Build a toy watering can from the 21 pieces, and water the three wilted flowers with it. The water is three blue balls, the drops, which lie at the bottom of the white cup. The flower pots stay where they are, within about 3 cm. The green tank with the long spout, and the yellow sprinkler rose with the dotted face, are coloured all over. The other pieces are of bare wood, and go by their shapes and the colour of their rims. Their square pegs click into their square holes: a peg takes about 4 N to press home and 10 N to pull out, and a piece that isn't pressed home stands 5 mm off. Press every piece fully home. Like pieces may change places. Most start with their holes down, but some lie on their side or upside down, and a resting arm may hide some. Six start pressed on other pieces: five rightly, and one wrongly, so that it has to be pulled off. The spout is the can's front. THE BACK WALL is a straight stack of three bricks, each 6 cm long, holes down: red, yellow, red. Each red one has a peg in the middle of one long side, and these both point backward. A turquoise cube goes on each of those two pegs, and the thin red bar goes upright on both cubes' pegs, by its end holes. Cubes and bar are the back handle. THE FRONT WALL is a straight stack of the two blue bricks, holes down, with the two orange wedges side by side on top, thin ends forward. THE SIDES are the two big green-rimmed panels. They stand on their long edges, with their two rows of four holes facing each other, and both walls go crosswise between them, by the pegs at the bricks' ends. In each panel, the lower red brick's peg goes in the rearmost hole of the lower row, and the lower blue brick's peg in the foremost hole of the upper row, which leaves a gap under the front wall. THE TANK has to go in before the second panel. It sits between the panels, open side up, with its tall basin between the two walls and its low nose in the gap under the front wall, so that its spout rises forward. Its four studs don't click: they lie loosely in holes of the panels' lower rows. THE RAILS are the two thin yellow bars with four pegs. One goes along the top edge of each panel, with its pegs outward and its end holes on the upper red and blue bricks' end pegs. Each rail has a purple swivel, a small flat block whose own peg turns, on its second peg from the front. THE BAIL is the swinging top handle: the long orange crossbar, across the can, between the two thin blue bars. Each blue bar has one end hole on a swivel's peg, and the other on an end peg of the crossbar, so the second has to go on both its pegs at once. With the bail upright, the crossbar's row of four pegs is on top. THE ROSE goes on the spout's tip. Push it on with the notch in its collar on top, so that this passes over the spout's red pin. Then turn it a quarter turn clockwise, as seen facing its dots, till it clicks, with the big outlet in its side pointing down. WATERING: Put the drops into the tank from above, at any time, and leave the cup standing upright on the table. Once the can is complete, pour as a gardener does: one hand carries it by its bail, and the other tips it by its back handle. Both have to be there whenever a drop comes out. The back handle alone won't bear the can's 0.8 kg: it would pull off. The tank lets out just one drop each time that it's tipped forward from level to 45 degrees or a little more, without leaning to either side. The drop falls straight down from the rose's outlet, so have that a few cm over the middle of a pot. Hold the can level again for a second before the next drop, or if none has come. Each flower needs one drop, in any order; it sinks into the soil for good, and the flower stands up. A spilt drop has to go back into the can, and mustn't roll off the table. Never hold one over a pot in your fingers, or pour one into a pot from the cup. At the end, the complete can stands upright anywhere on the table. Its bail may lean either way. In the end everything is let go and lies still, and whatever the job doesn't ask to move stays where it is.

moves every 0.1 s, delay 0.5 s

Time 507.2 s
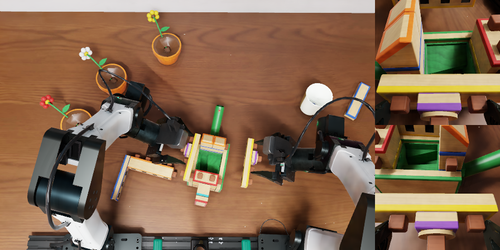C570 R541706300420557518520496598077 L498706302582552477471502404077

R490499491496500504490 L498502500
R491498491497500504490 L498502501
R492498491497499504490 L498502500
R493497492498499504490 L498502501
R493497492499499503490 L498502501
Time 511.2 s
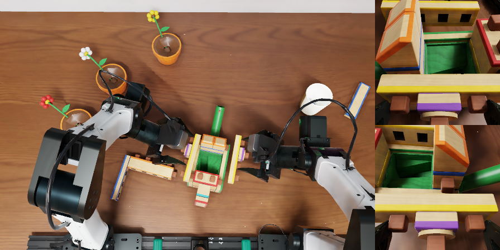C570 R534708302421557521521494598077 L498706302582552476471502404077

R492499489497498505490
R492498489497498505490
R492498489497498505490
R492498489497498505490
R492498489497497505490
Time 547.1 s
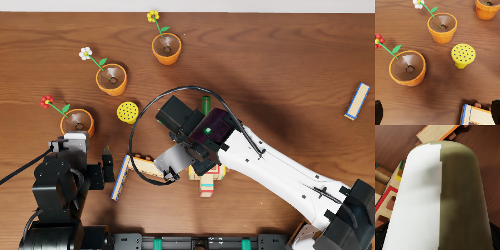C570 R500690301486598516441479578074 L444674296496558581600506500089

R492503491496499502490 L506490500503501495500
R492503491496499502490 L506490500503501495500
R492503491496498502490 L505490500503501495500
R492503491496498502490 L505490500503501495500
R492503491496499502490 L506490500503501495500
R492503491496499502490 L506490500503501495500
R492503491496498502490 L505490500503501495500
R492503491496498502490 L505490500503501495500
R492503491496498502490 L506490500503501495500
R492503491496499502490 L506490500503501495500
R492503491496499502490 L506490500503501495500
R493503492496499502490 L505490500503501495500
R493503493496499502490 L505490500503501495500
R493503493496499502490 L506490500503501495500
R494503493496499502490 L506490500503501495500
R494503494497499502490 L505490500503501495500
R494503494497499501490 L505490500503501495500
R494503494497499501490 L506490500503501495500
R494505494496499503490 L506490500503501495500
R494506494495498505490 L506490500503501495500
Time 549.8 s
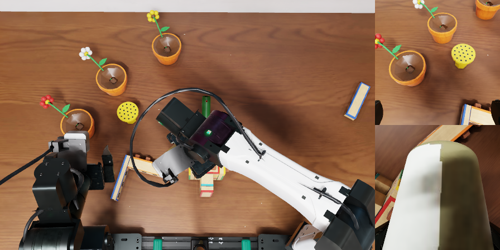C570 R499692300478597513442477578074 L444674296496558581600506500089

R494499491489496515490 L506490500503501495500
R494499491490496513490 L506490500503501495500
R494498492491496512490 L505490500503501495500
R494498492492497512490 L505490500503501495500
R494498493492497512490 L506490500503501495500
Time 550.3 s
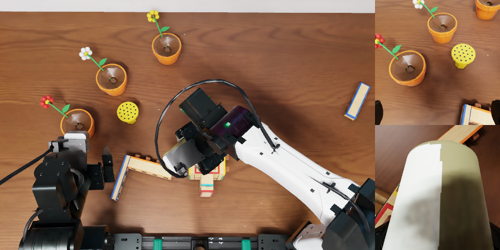C570 R499695300463593503444475579074 L444674296496558581600506500089

R495498494492497511490 L506490500503501495500
R495498494492497511490 L505490500503501495500
R495498494492497511490 L505490500503501495500
R496498494492498511490 L506490500503501495500
R495497494492498511490 L506490500503501495500
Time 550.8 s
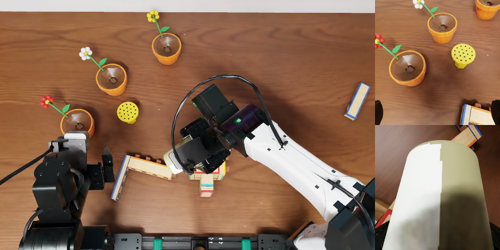C570 R499695300451587496446474580074 L444674296496558581600506500089

R495496494492497511490 L506490500503501495500
R495495494492497511490 L505490500503501495500
R496496494492497511490 L505490500503501495500
R496497494492497511490 L506490500503501495500
R496497495492497511490 L506490500503501495500
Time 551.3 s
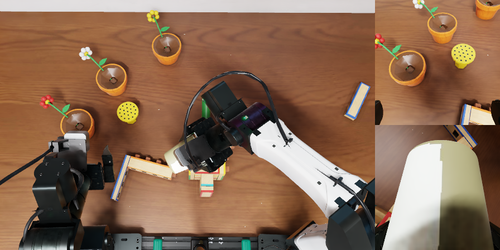C570 R499695300444582492449473581074 L444674296496558581600506500089

R495496495492498512490 L505490500503501495500
R495497495492498512490 L505490500503501495500
R496497494490498512490 L506490500503501495500
R497496494490497513490 L506490500503501495500
R497496495490497514490 L506490500503501495500
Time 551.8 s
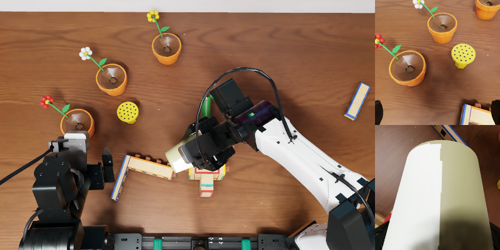C570 R499694299437576488451473583074 L444674296496558581600506500089

R497498495489497515490 L505490500503501495500
R496498495488497515490 L505490500503501495500
R496500495488497514490 L506490500503501495500
R496500495489497512490 L506490500503501495500
R496501495491497510490 L505490500503501495500
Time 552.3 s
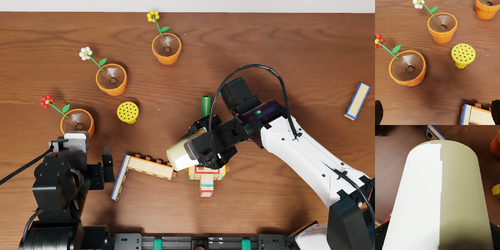C570 R499692300429569485454471584074 L444674296496558581600506500089

R496502495492497507490 L505490500503501495500
R497503496493498506490 L506490500503501495500
R497504496493498504490 L506490500503501495500
R498505497493499504490 L506490500503501495500
R497505497493499503490 L505490500504501495500
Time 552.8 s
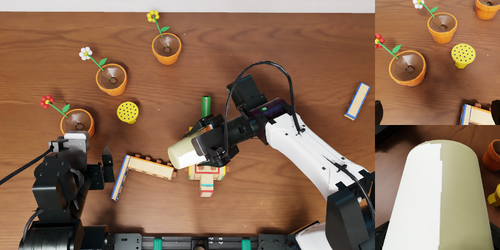C570 R499690300421558480457471585074 L444674296496558581600506500089

R498505497493499503490 L505490500503501495500
R498506497493499503490 L506490500503501495500
R498506497493499503490 L506490500503501495500
R498506497493499503490 L505490500503501495500
R498506497493499503490 L505490500503501495500
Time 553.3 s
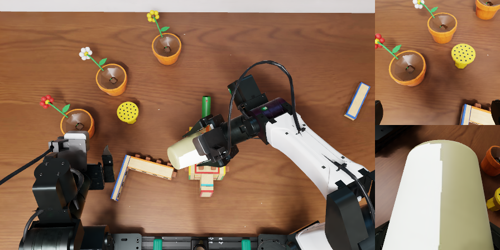C570 R499690299420556479457470585074 L444674296496558581600506500089

R498506497493499503490 L506490500503501495500
R498504497495499502490 L506490500503501495500
R498501498497499502490 L506490500503501495500
L505490500503501495500
L505490500503501495500
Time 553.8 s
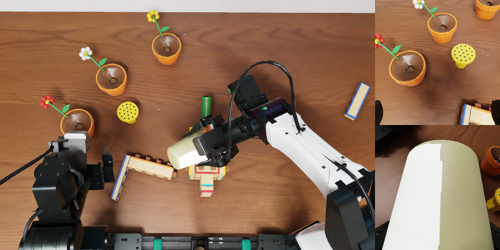C570 R499690299419555478457470585074 L444674296496558581600506500089

L506490500503501495500
L506490500503501495500
L505490500503501495500
L505490500503501495500
L506490500503501495500
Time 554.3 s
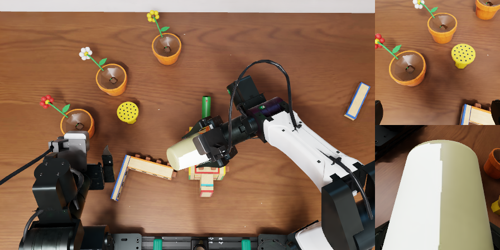C570 R498691299419553475457473586074 L444674296496558581600506500089

L506490500503501495500
L506490500503501495500
L505490500503501495500
L505490500503501495500
L506490500503501495500
L506490500503501495500
L505490500503501495500
L505490500503501495500
L506490500503501495500
R498495503503501498490 L506490500503501495500
R496490505506501497490 L506490500503501495500
R495492504509501492490 L505490500503501495500
R494495502511501487490 L505490500503501495500
R493497499514501480490 L506490500503501495500
R494498500517502475490 L506490500503501495500
R496497504521504471490 L505490500503501495500
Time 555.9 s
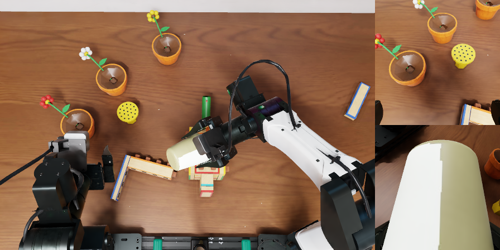C570 R498691299419552475457474586074 L444674296496558581600506500089

R499497507523505469490 L505490500503501495500
R501497509524506467490 L506490500503501495500
R503497512524506466490 L506490500503501495500
R503490514524506469490 L506490500503501495500
R503487516523506471490 L505490500503501495500
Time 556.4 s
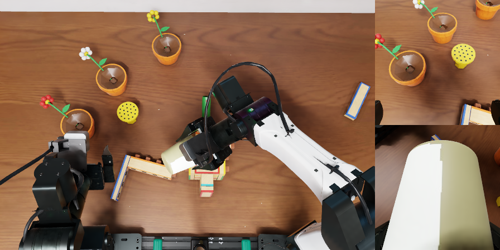C570 R496692297432570480449474582074 L444674296496558581600506500089

R504475516519506477490 L505490500503501495500
R503463517517505482490 L506490500503501495500
R506456521515506488490 L506490500503501495500
R508456523513506492490 L505490500503501495500
R516470531511508491490 L505490500503501495500
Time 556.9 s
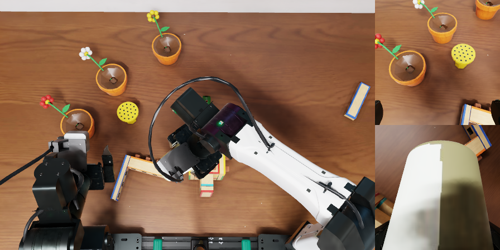C570 R495691295467594497438480576074 L444674296496558581600506500089

R522482539511510490490 L506490500503501495500
R534500551511513487490 L506490500503501495500
R542510557512514485490 L506490500503501495500
R550516559512514482490 L505490500503501495500
R554518558512514481490 L505490500503501495500
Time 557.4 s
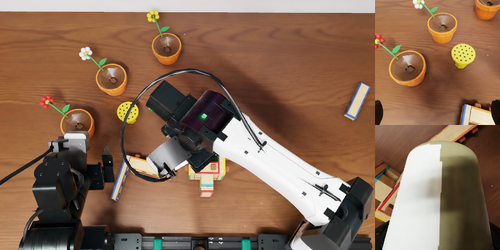C570 R498677300487599510437484576074 L444674296496558581600506500089

R559519555511513479490 L506490500503501495500
R564521550509513478490 L506490500503501495500
R569522544507513476490 L505490500503501495500
R571522541506512476490 L505490500503501495500
R574520536505512476490 L506490500503501495500
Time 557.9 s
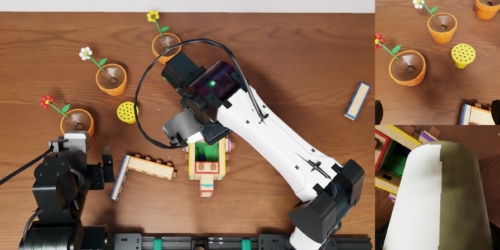C570 R512679318504598518449487585074 L444674296496558581600506500089

R576519532504512475490 L506490500503501495500
R579517526502511474490 L506490500503501495500
R580516522501511474490 L505490500503501495500
R581515516500511474490 L505490500503501495500
R582513512499511474490 L506490500503501495500
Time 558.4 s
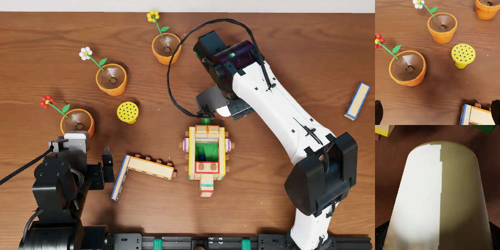C570 R539690338531593520466491593074 L444674296496558581600506500089

R581512506497510474490 L506490500503501495500
R580511502496509474490 L505490500503501495500
R571511497495508476490 L505490500503501495500
R563511495495506478490 L506490500503501495500
R547512495495504481490 L506490500503501495500
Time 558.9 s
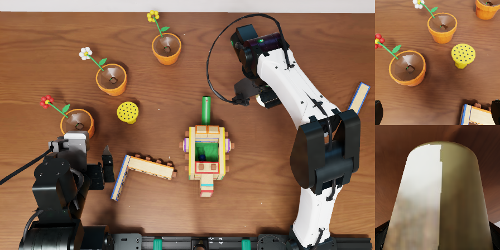C570 R567698345553584512481498598074 L444674296496558581600506500089

R536513495496502484490 L506490500503501495500
R523512496497500487490 L505490500503501495500
R515511496497499489490 L505490500503501495500
R511508497497499491490 L506490500503501495500
R509508498498499492490 L506490500503501495500
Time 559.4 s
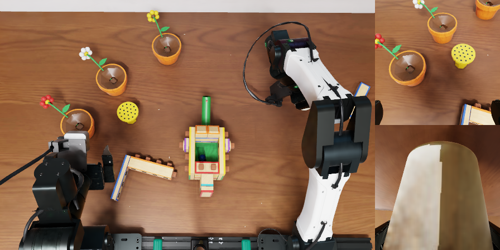C570 R596706345571570498497506600074 L444674296496558581600506500089

R509506498499499492490 L505490500503501495500
R508505498498499492490 L505490500503501495500
R507507496498499494490 L506490500503501495500
R506508496497499494490 L506490500503501495500
R505509495497500495490 L506490500503501495500
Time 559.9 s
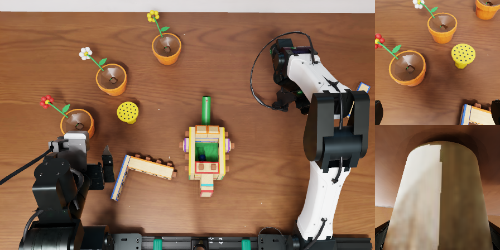C570 R600712345574567496499508600074 L444674296496558581600506500090

R505509495497500496490 L505490500503501495500
R505509495497500496490 L505490500503501495500
R505509495497500496490 L506490500503501495500
R505509495497500496490 L506490500503501495500
R505509495497500496490 L505490500503501495500
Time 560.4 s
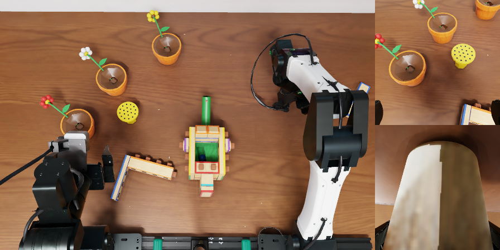C570 R601712345576565497498507600074 L444674296496558581600506500090

R504509495497500497490 L505490500503501495500
R503509494497500497490 L506490500503501495500
R503509494497500497490 L506490500503501495500
R503509495497500497490 L506490500503501495500
R502509494497500498490 L505490500503501495500
R502509494497500498490 L505490500503501495500
R502509495497500498490 L506490500503501495500
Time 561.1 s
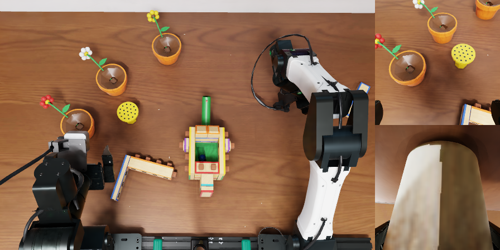C570 R601712345577563498498507600074 L444674296496558581600506500090

R502509494497500498490 L506490500503501495500
R502509495497500498490 L505490500503501495500
R502509494497500498490 L505490500503501495500
R502509494497500498490 L506490500503501495500
R502509494497500498490 L506490500503501495500
R502509495497500499490 L506490500503501495500
R501509495497500499490 L505490500503501495500
R501509495497500499490 L505490500503501495500
R501509495497500499490 L506490500503501495500
R501509495497500499490 L506490500503501495500
R501509495497500499490 L505490500503501495500
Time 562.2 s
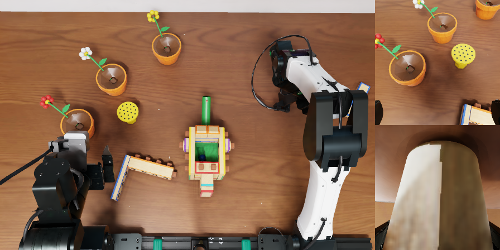C570 R602712345578562498498506600074 L444674296496558581600506500090

R501509495497500499490 L505490500503501495500
R501509495497500499490 L506490500503501495500
R501509495497500499490 L506490500503501495500
R501504497498500499490 L505490500503501495500
R500499500500500500490 L505490500503501495500
L506490500503501495500
L506490500503501495500
L506490500503501495500
L505490500503501495500
L505490500503501495500
L505490500503501495500
L506490500503501495500
L506490500503501495500
L506490500503501495500
L505490500503501495500
L505490500504501495500
L506490500503501495500
L506490500503501495500
L505490500503501495500
L505490500503501495500
L506490500503501495500
L506490500503501495500
L506490500503501495500
L505490500503501495500
L505490500503501495500
L505490500503501495500
L506490500503501495500
L506490500503501495500
L506490500503501495500
L505490500503501495500
R500499500500500500516 L505490500503501495500
R500500500500500500516 L506490500503501495500
R500499501501500500513 L506490500503501495500
R502497501 L505490500503501495500
R502495501 L505490500503501495500
R503495500500500497500 L506490500503501495500
R502491504502500497500 L503490500503500495500
R501487508504500497500 L499490500503497495500
R498485508504500497500 L490490499504493495500
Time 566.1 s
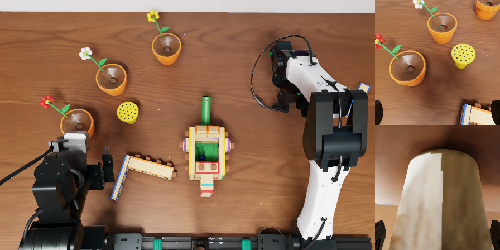C570 R601713345577564498498507600088 L444674296496558581600506500090

R494483508504500498500 L481490498504488495500
R490481506503500498500 L472490496504483495500
R485478506504500498500 L469490494504482495500
R481468508506500498500 L472490493504483496500
R479458509508499498500 L478490494504486496500
R482446510511500497500 L488490496504492496500
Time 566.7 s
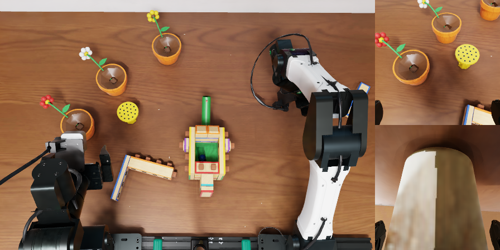C570 R601712346576564498498506600088 L441674296492558581600506506090

R484435509512500497500 L493490497505494496500
R481432508516500499500 L499490500505498496500
R477432507519500501500 L503490501505500496500
R464444505521499506500 L504490502505500496500
R453456504523500510500 L505490502505501496500
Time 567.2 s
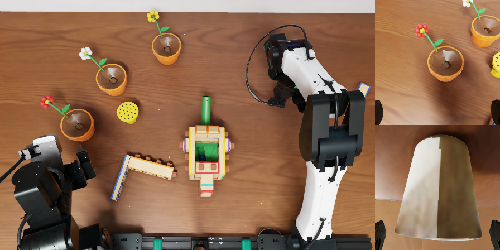C570 R596705346576565496498508600088 L428674294472558576595506530090

R439473501522500515500 L505490502505501496500
R430484498521501518500 L505490502505501496500
R425488495521502522500 L505490502505501496500
R423489492520503524500 L505490502505501496500
R423488486517504526500 L505491502504501497500
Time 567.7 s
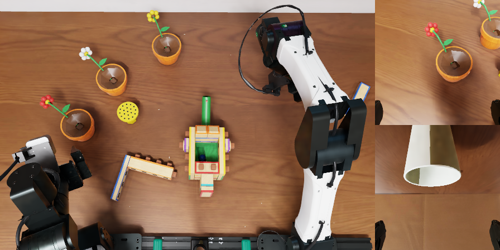C570 R587689348574567503498497600088 L426674293469558575594506534090

R423488481515505526500 L504491502504501498500
R423488476512505527500 L502491501503500499500
R424487473510505527500 L502492501
R426485468507505528500 L502492501
R427484465505505528500 L501492501
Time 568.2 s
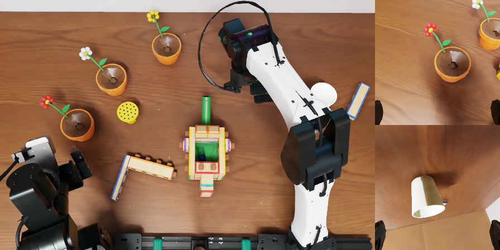C570 R558690347556581519500477597088 L426674293470558576594504534090

R429482460503505528500 L501492501
R431481457501505527500 L501492501
R434479452498504527500 L501492501
R436478449496504526500 L500492501
R440477445494504525500 L500492501
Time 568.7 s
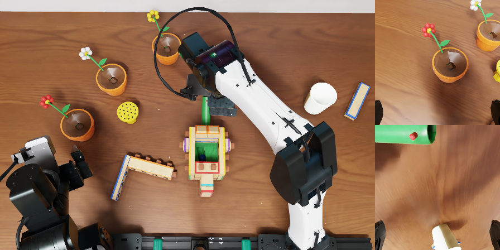C570 R526692339528593525511470595088 L427674293471558576594502534090

R442476443493504525500 L501492501
R449481444492503522500 L501492501
R455486447491503520500 L500492501
R466501456491503516500 L500492501
R474514465493502513500 L501492501
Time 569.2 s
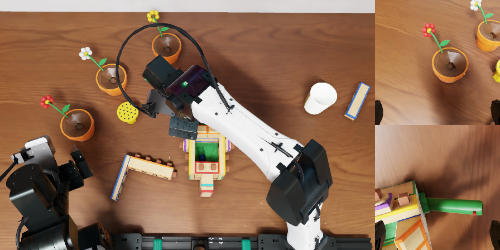C570 R495691320496598521522480596088 L427674293471558576594501535090

R486529475495502508500 L501492501
R494537482497502505500 L501492501
R499535487499501503500 L501492501
R502533489 L501492501
R501523491 L501492501
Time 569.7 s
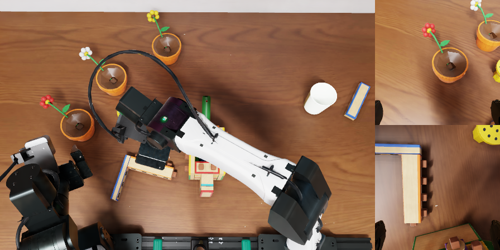C570 R476695303474596511526496597088 L427674293471558576594501535090

R500518492 L502492501
R498509494 L502492501
R498505494 L501492501
R498502494 L500492501
R498500495 L500492501
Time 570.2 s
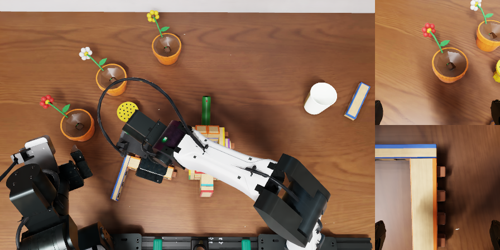C570 R475712299470595509527500596088 L427674293471558576594501535090

R499500495 L501492501
R499500495 L501492501
R499500495 L501492501
R499500495 L500492501
R498500495 L500492501
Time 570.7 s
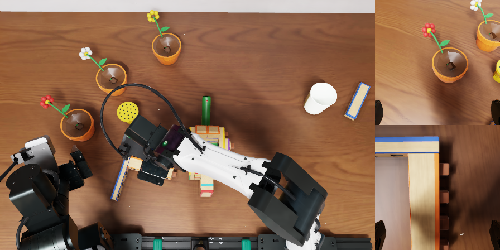C570 R475715299470595508527500596088 L427674293471558576594501535090

R498499495 L500492501
R498499495 L501492501
R498499495 L501492501
R498499495 L501492501
R498499495 L501492501
R498499495 L501492501
R499499497 L501492501
L501492501
R500498501 L502492501
R501498501 L502492501
R501498501 L501492501
R500498501 L500492501
R500497501 L500492501
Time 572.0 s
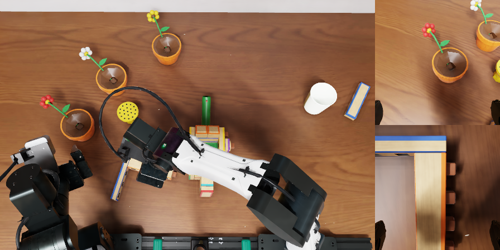C570 R474715298470595508526500596088 L427674293471558576594501535090

R500497501 L501492501
R500497501 L501492501
R500497501 L501492501
R500497501 L500492501
R500497501 L500492501
R499499501 L501492501
R498501502 L501492501
R496506502 L500492501
R494511501500499499500 L500492501
R493518501 L501492501
R492523502 L501492501
R491521503 L501492501
R492518504 L500492501
R493515503 L500492501
R494514503 L501492501
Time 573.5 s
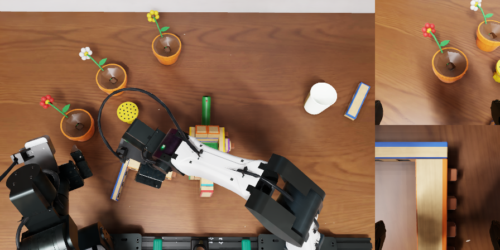C570 R473717298469595508526500597088 L427674293471558576594501535090

R495512502 L501492501
R496510503 L501492501
R497506503 L500492501
R497504503 L500492501
R497503503 L501492501
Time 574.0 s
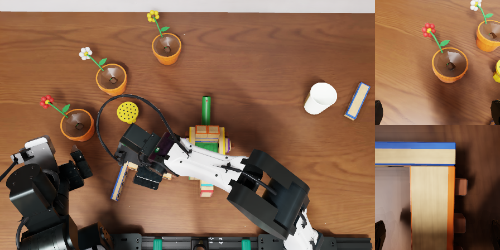C570 R470725298470595507525501597088 L427674293471558576594501535090

R497503503 L501492501
R497502503 L500492501
R497502503 L500492501
R497502503 L501492501
R497502503 L501492501
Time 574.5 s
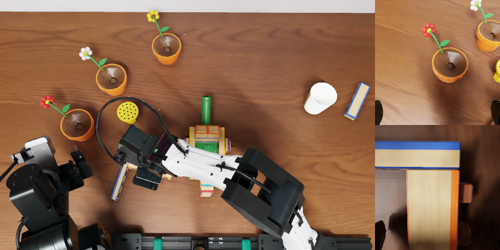C570 R470727298470595507525501597088 L427674293471558576594501535090

R497502503 L501492501
R498502503 L501492501
R497500503 L500492501
R497499503 L500492501
R497499503 L500492501
R497499503 L501492501
R497500503 L501492501
R497499503 L501492501
